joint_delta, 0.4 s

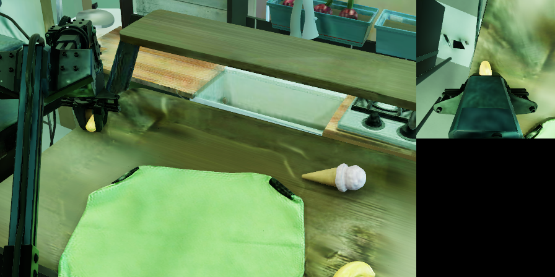R joints 33 57 -45 0 76 14, 409 262 13, 4 2 -100, 30 -95 0, 18. Camera -200 -296 515, 73 41 -55, 49 -87 0

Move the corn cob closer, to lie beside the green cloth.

R499505463499532504482
